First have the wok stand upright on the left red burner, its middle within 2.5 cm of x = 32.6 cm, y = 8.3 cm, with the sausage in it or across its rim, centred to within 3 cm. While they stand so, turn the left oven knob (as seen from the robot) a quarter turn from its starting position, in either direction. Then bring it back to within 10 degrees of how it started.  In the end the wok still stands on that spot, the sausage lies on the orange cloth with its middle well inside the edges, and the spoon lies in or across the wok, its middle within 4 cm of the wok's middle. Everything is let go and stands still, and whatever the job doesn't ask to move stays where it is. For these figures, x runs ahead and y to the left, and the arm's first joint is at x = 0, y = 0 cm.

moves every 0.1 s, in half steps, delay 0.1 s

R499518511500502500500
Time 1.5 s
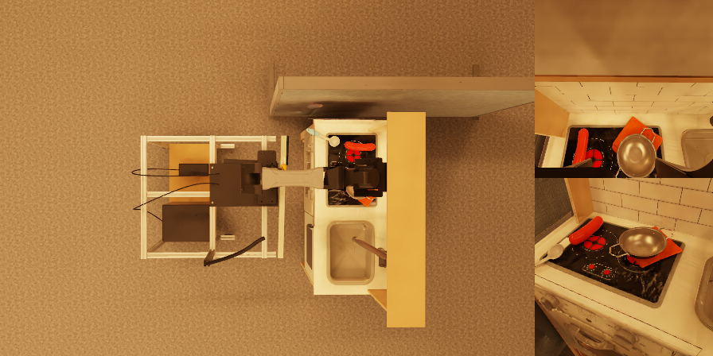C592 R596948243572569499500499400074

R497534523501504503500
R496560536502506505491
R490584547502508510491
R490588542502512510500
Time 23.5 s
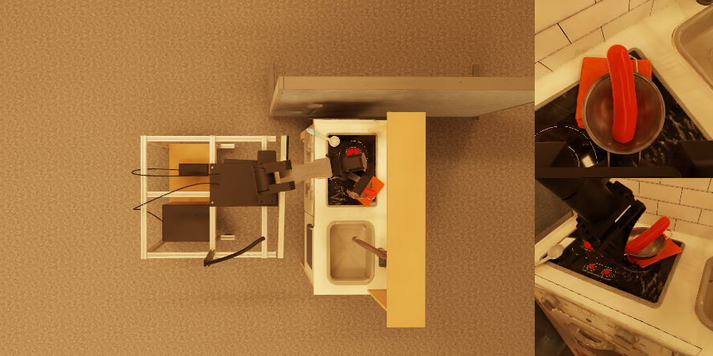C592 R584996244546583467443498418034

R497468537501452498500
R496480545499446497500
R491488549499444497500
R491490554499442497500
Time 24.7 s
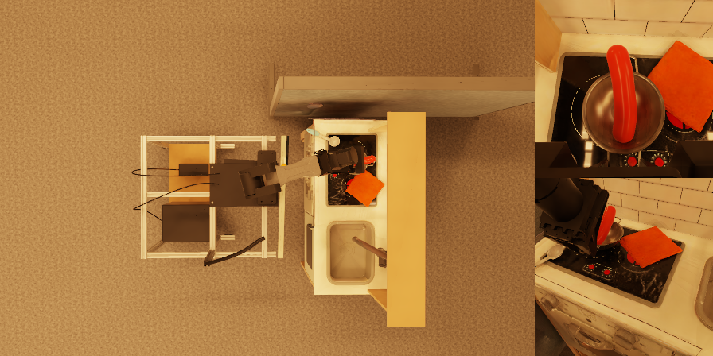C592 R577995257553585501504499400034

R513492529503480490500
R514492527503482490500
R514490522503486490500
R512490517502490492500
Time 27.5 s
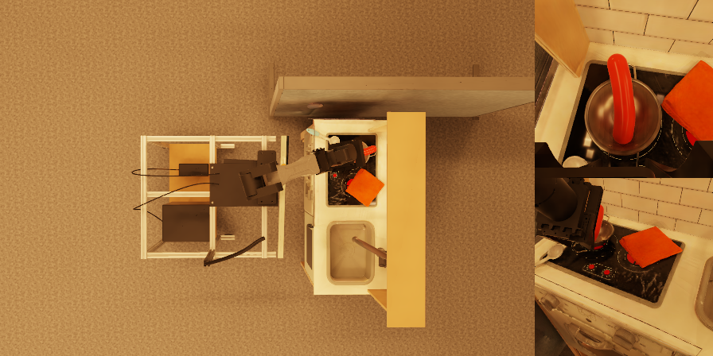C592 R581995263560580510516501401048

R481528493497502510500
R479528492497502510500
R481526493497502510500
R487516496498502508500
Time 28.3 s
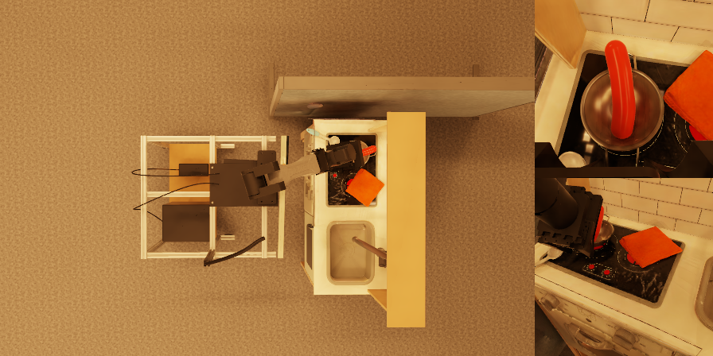C592 R579998262557582509516500401047

R495480497
R492458498
R486434506500506500500
R488414516502514496500
R478432531504528502500
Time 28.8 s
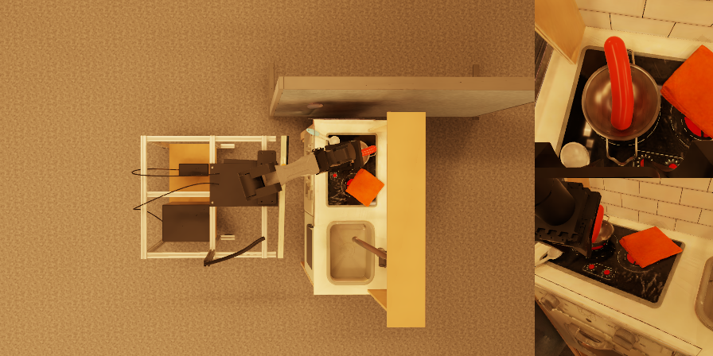C592 R577996261554584508515500401047

R463462538502542510500
R452488539501552516500
R448498537500560518500
R454500535501564516500
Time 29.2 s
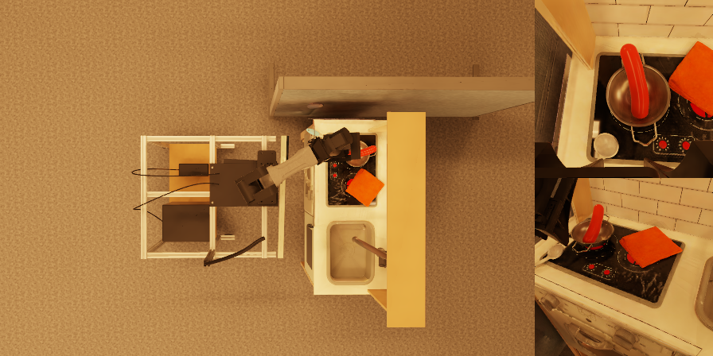C592 R572988271553585501501501400047

R457496537501566512500
R459500538503562508495
R463502533504556506495
R469504527502548505500
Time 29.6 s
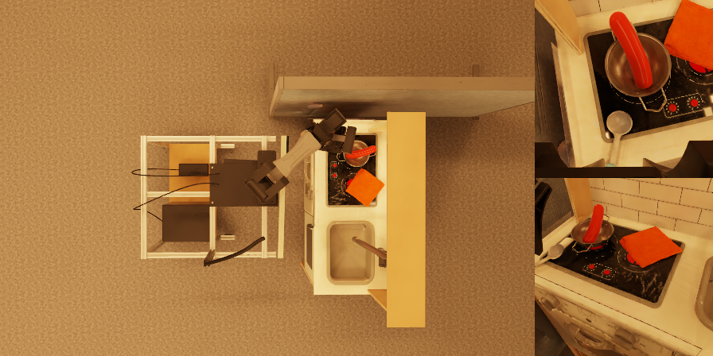C592 R565989277545589489478499402045

R480500519503538504500
R486498520503530499494
R489496517504524497495
R493498519503520499500
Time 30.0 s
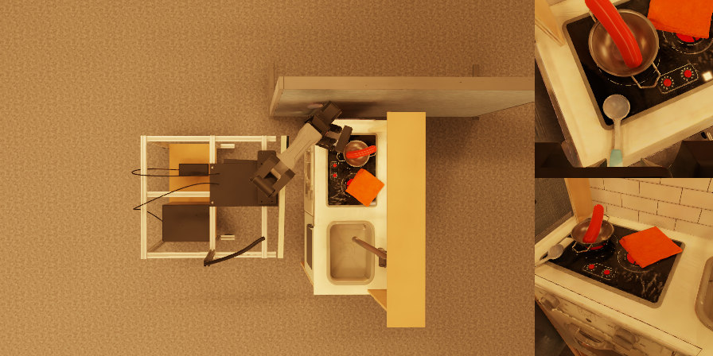C592 R559991281538590479459497409035

R495496520503516499500
R497496519504514497500
R497496521504512497500
R497496521504512497500
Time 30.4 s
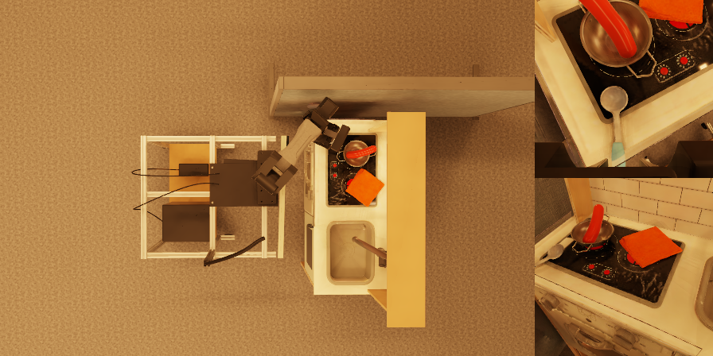C592 R557992283536590476452496412036

R500496518503510499500
R505494513504506497500
R506492510504504497500
R506490510
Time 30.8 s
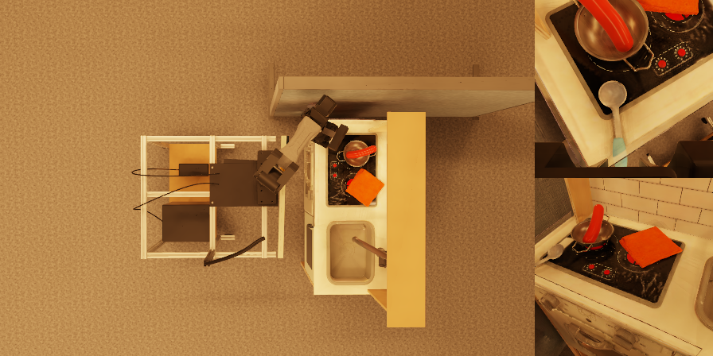C592 R556993284534590475449495414036

R506490510
R506490510
R506492510
R504496506
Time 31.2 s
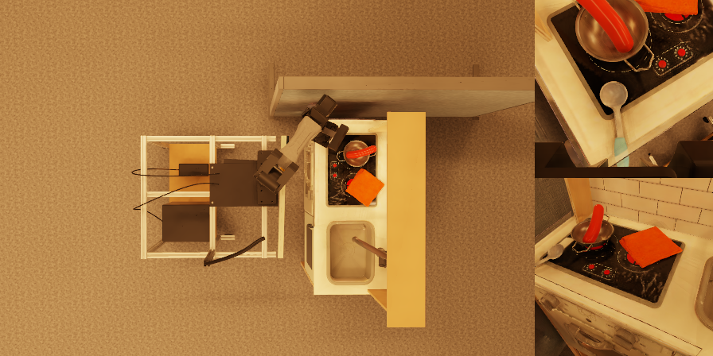C592 R557992285535590475448496415036

R503498504
hold
hold
hold
hold
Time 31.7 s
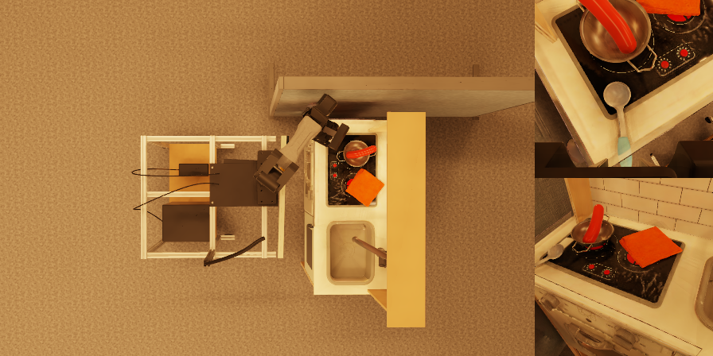C592 R557992285535590476448497415036

hold
R516504490503492504495
R533506483504484506495
R540518482505480507493
R534528486505480507500
R521534495505480507500
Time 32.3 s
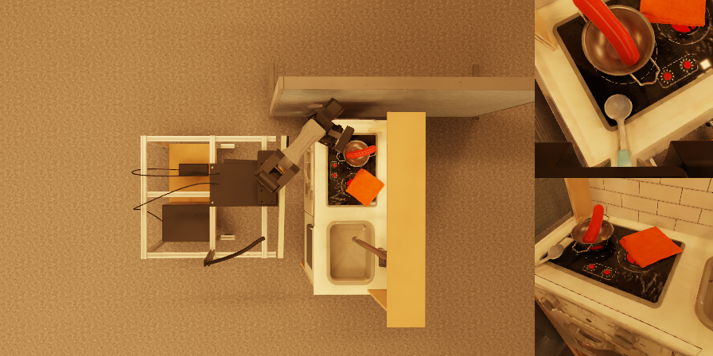C592 R562992283535591478451497413027

R506540496503484508500
R499536497504488506500
R496534498504492504500
R496530498503494504500
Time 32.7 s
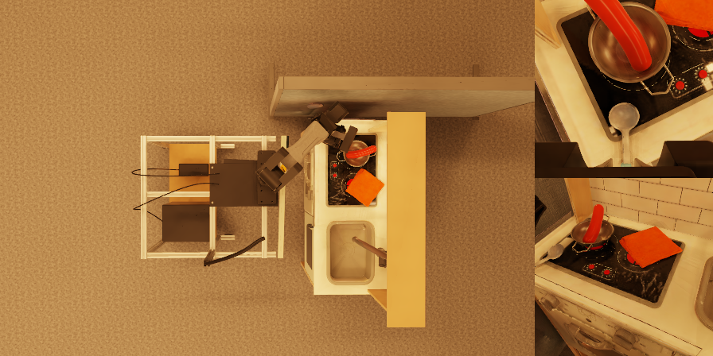C592 R564996282534592481456497410025

R496526498
R496526498
R496528496
R492526494
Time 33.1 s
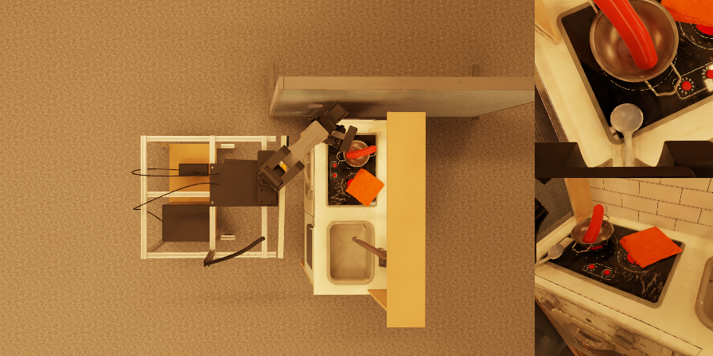C592 R564999283535592481457498410025

R492520494
R494514495
R494512495
R494512495
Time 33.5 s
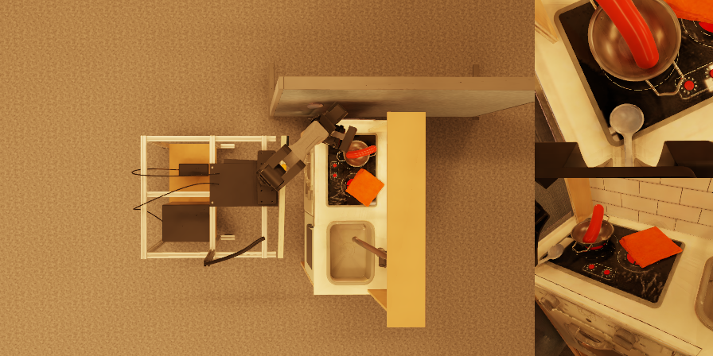C592 R564999283535592481458498409025

R492514494
R494512495
R496508496
hold
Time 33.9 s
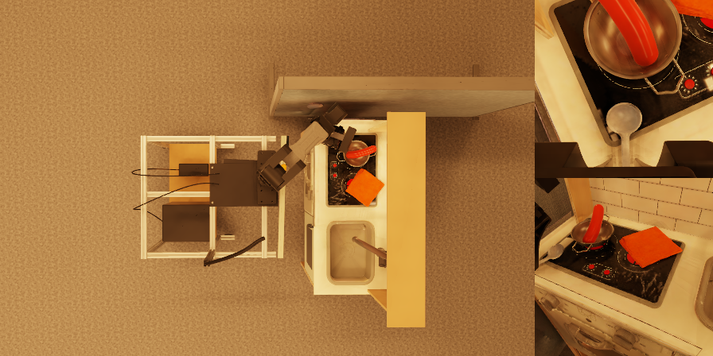C592 R563999282534592482458497409025

hold
R500500500500500500495
R500500500500500500495
R500500500500502500492
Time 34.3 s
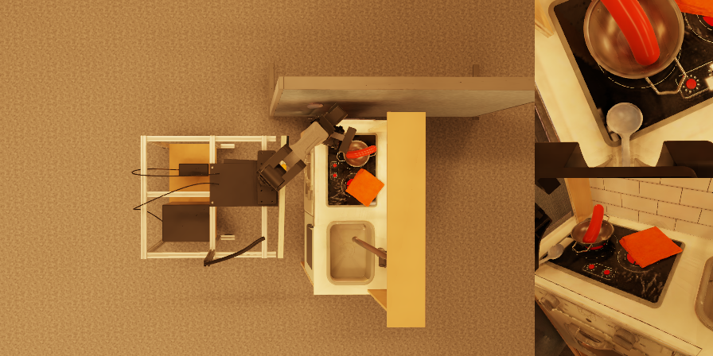C592 R563999282533593483459498409021

R500500500500502500492
R499500497500502500492
R500500500500502500496
R500500500
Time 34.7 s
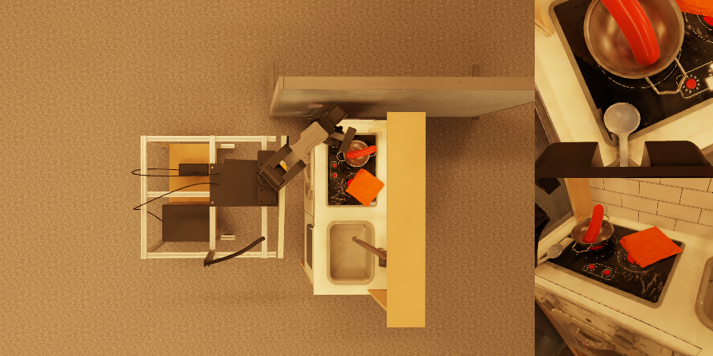C592 R563999282533593483459498409009

R498500499
R498500499
R498498499
R498500499
R499500497
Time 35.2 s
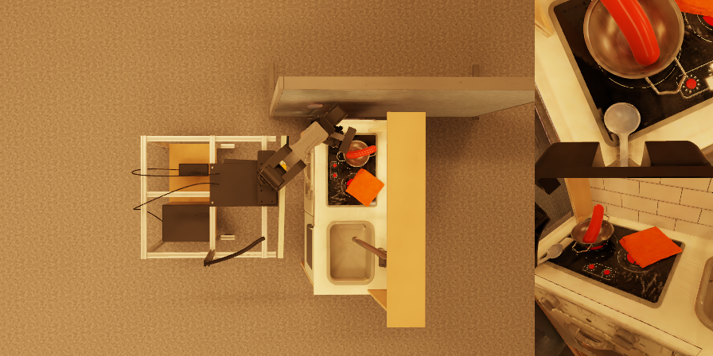C592 R563999282533593483458498409008

R499500497
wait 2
R507496499500496500500
R516490499500492500500
R526490502500478500500
R533490505500464500500
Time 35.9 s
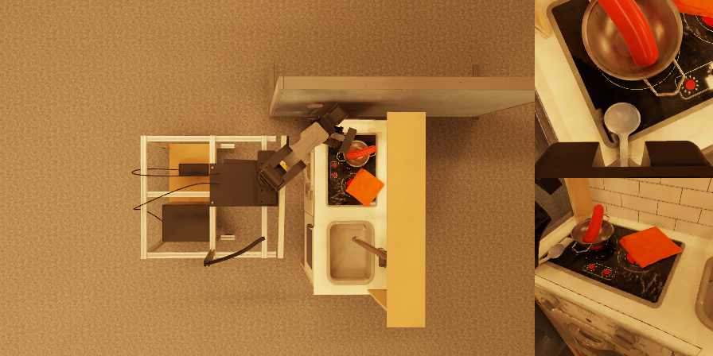C592 R564999282533593483459498409008

R540488513501452498500
R544488519504446497500
R548488524504444496500
R548486526504448496500
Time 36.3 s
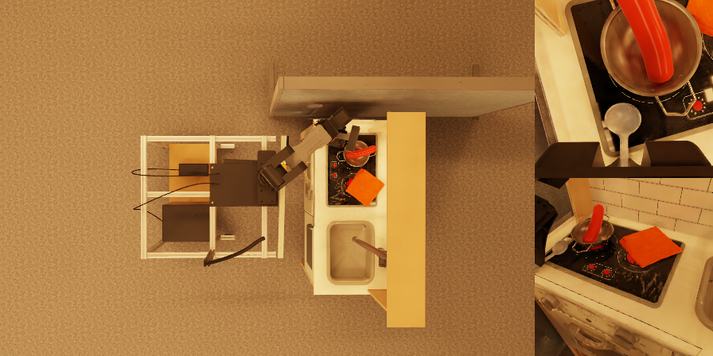C592 R567999280533594487475496403008

R545486527505454494500
R543486526505460494500
R545486527506466492500
R549484527507470490500
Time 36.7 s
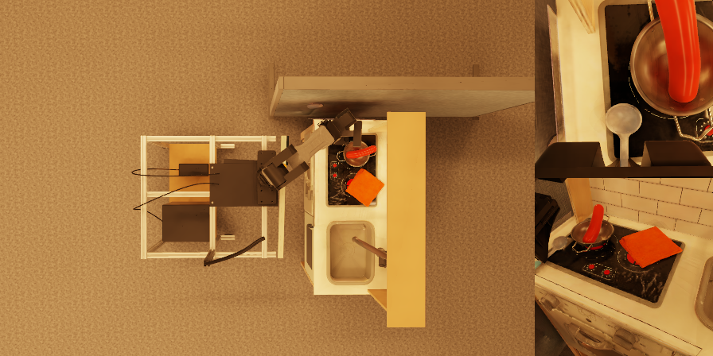C592 R569999281532595494495495400008

R553484528508472488500
R555484529509478487500
R553484528510484485500
R551484528509490482500
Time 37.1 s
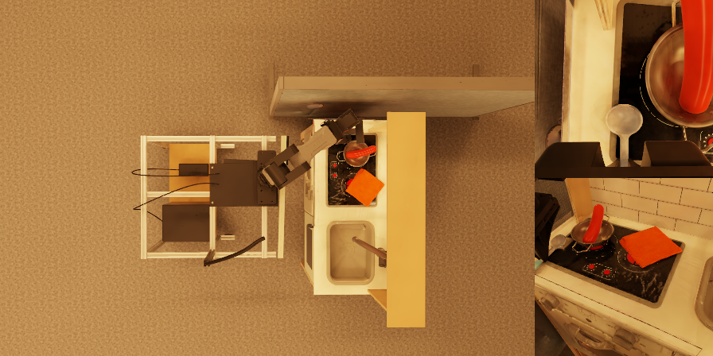C592 R569999281529596498506496400008

R551484528509494482500
R551484528509496482500
R551484528509496482500
R549486527509498482500
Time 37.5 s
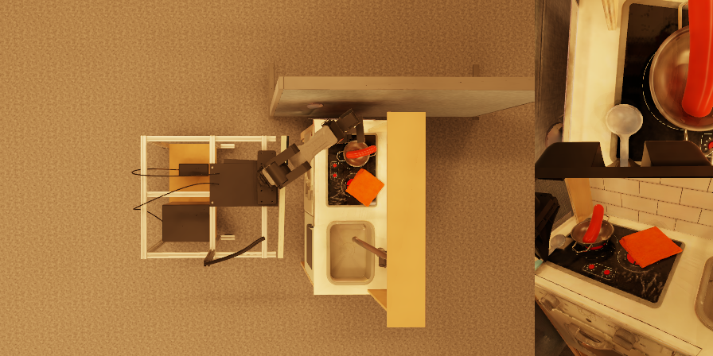C592 R570999281529596499509496400008

R537486520508498484500
R509494504
R488502492
R483504489495500506500
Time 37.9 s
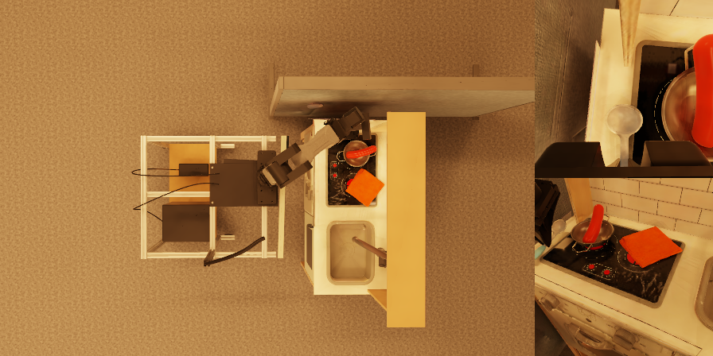C592 R578999286539592504509501400008

R481504488495500506500
R481504488496500507500
R482504491496500507500
R487502494
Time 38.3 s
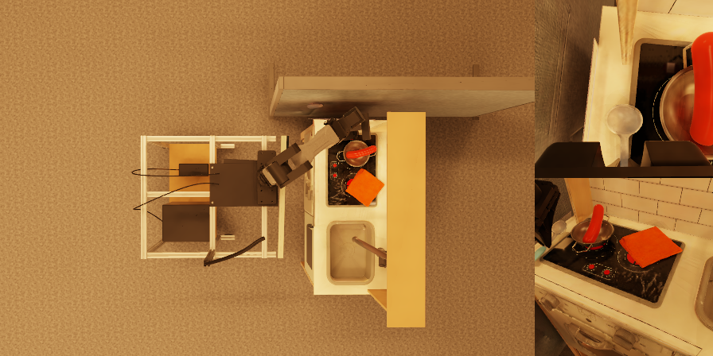C592 R577999285538592503509500400008

R491502496
R494500499
R497500501
hold
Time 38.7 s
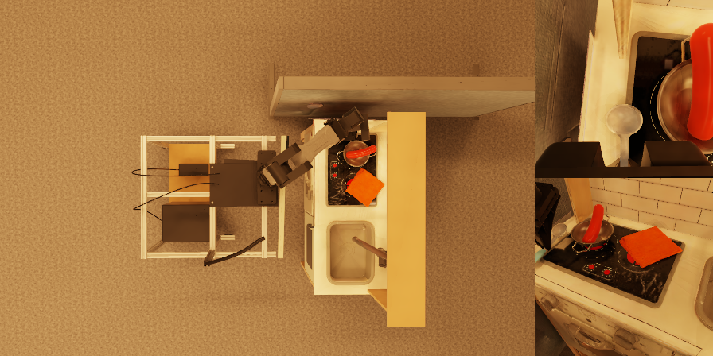C592 R576999284536593502509498400008

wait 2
R501502498
R501506494
R503508495
R506508496
R511502501504500496518
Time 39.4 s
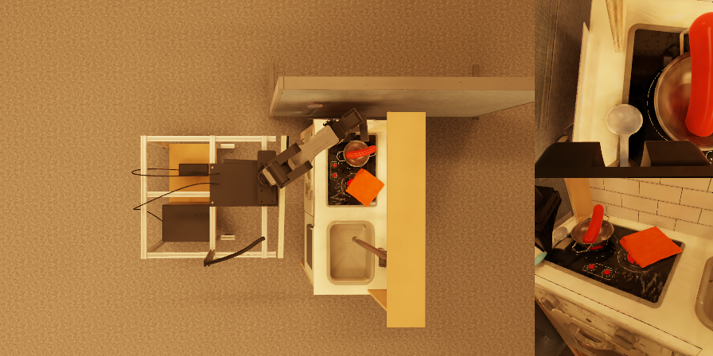C592 R575999283534594501509498400008

R512500504504498496518
R511498505504498496514
R512498508504498496500
R512498508
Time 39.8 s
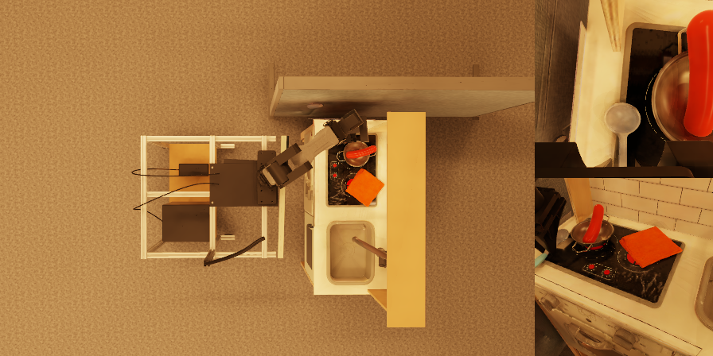C592 R575999282535594501509498400026

R509500504
R507500504
hold
hold
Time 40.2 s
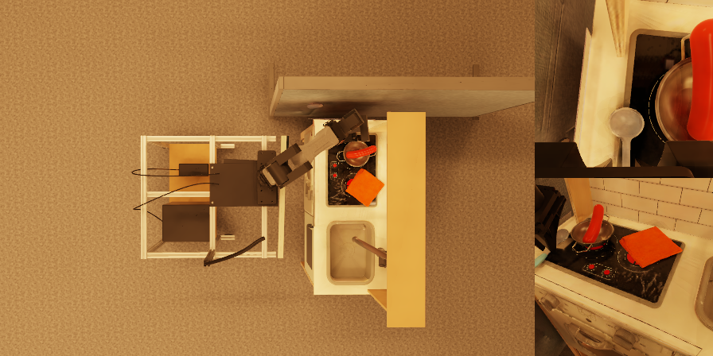C592 R576999283536593503510499400026

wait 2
R496480498
R494458499
R475442492492500489500
R461430488486498475500
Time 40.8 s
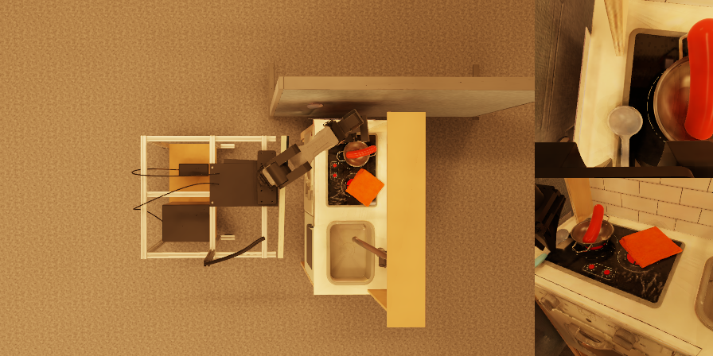C592 R575999283536593502510499400026

R444442479477498464504
R427468468471500463500
R418496453466504465505
R419504447465508463500
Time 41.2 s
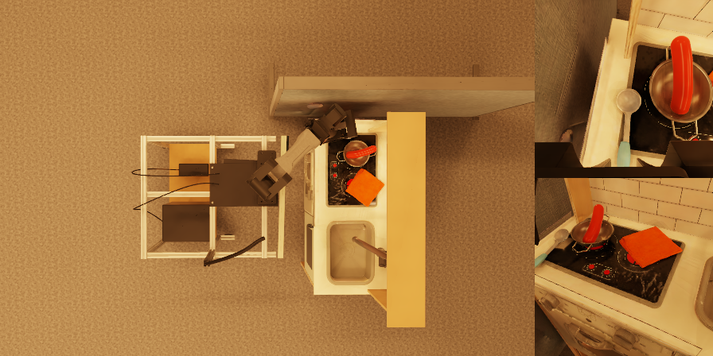C592 R567990283553585500516490402030

R446500456473510469500
R455512460479512470500
R456526463482512469500
R463526466484510474500
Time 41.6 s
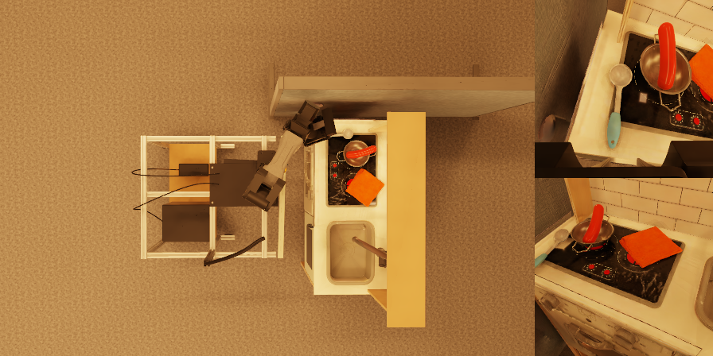C592 R556992279565576491515476404030

R480540477491510482500
R504546487496514485500
R507548495499510488500
R509544504503506490500
